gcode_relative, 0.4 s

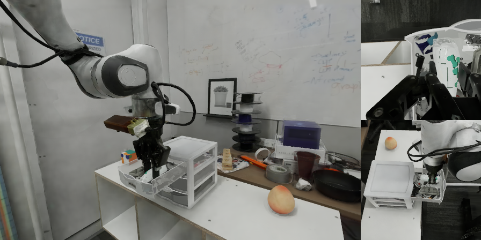R 531 -27 149, -3 -1 -100, 2 100 -1, 34. Camera 222 -403 396, 75 63 -19, 64 -77 -3

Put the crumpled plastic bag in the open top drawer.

G91 G1 X0.5 Y0.0 Z-0.2 A-0.2 B-0.1 C0.0 S46.2
